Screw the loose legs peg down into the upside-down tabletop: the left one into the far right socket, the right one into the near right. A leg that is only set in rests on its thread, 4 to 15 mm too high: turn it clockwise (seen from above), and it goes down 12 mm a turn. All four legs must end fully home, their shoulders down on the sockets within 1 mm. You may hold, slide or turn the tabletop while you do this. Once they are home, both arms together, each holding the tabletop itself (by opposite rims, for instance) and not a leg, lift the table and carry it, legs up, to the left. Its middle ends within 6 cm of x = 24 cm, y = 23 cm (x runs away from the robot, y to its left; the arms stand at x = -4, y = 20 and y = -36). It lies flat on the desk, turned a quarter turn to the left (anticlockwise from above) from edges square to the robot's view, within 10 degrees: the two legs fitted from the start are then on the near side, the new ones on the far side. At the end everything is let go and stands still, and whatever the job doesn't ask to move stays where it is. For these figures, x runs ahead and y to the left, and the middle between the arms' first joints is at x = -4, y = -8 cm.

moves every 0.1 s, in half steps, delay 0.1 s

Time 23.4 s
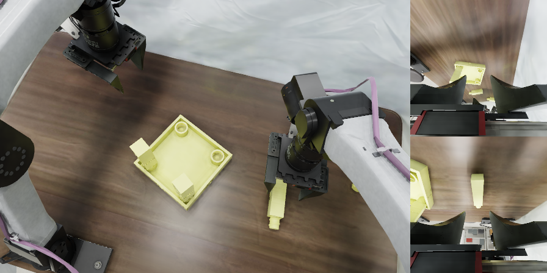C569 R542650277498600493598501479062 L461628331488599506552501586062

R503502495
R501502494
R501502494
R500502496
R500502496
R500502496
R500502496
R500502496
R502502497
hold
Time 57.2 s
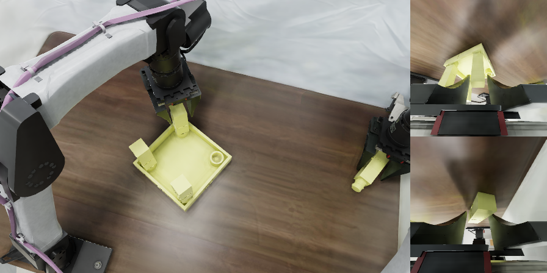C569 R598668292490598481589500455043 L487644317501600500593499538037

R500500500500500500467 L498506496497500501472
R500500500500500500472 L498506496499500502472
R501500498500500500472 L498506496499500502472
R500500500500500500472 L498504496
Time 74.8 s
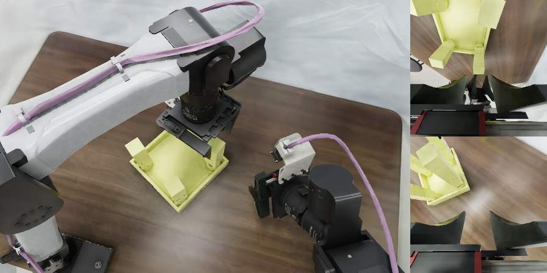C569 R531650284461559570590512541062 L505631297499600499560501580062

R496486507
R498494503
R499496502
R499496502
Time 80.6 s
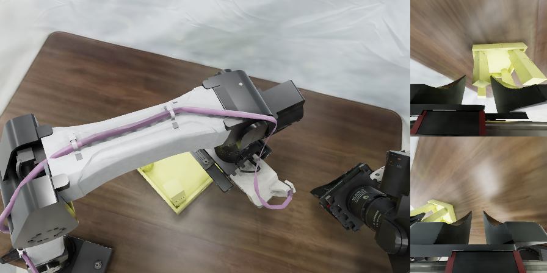C569 R560650276496586550565541436028 L507643297501600501430502429062

L500512500496324500500
L501512498496324500500
L505512496495326501500
L508512495493326500500
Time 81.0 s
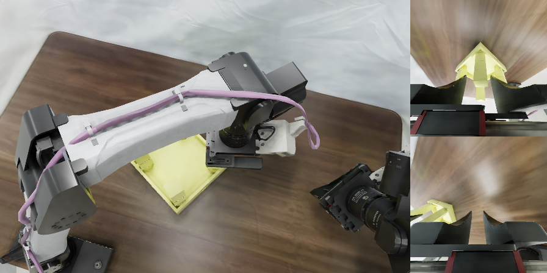C569 R560650275496586550565540436028 L505643297501600501506501400062

L511512497493326500500
L513512498493326500500
L513512498493326500500
L511512497493346503500
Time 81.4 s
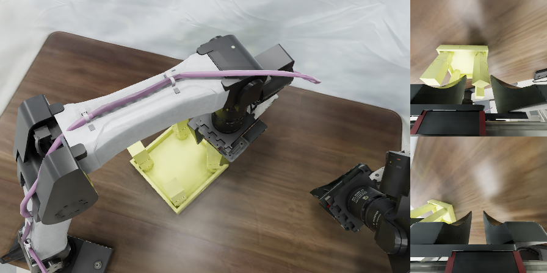C569 R560650275496586550565540436028 L505643297501600501577500437062

L509508496495364501500
L510498499498408499500
L508494502501444498500
L507496504501470498500
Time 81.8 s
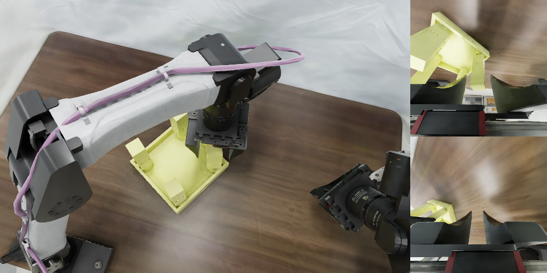C569 R560650275496586550565540436028 L506645295499600499599501490062

L502500504500482500500
L500500504500486500500
L500500504500490500500
L500500504500492500500
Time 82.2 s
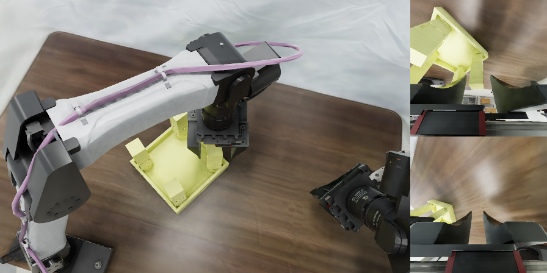C569 R560650275496586550565540436028 L506644295500600499600500498062

hold
hold
hold
hold
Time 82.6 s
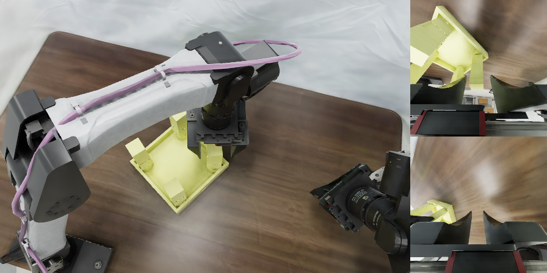C569 R560650275496586550565540436028 L506644296500600499600500501062

L500500500500502500460
L500500500500502500460
L500500500500502500460
L500500500500502500472
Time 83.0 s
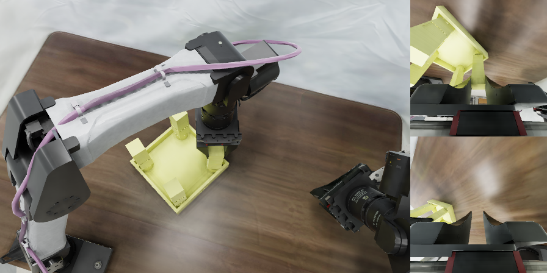C569 R560650275496586550565540436028 L506644296500600499600500501030

L500500500500502500472
L500500500500502500472
L499504495
L498508492
L498508492500504500490
L498508492501550503490
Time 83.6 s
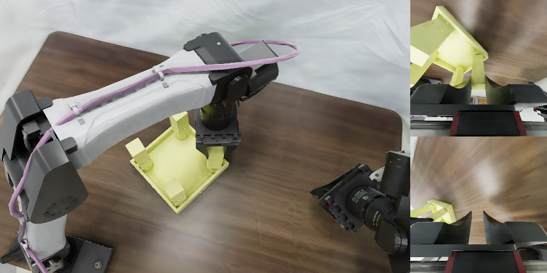C569 R560650275496586550565540436028 L506644296500600500600500501030

L500508493501594503490
L500508496501632503490
L505510496502650504490
L505516499502660504490
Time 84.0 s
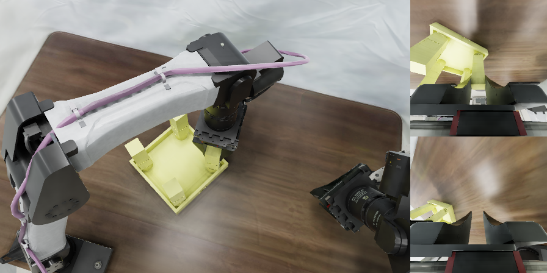C569 R560650275496586550565540436028 L506643295502600500592498462030

L504516500502662504490
L505516503501664505490
L506516506503664507490
L506516506504666505490
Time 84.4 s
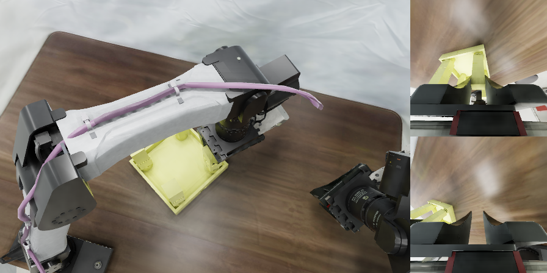C569 R560650275496586550565540436028 L505644295502600500539500408030

L502516504503666507490
L502512504504666505490
L502506504504666505490
L503506502504666505490
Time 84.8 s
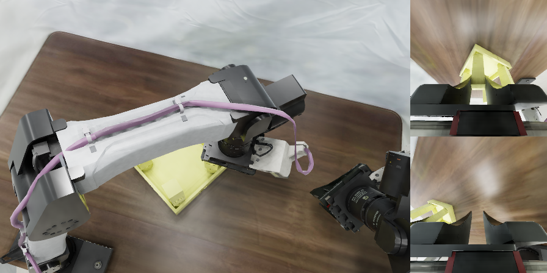C569 R560650275496586550565540436028 L505645295501600500462500408030

L503506502504666505490
L506506501504648505490
L507506500504630505490
L507506500502600504490
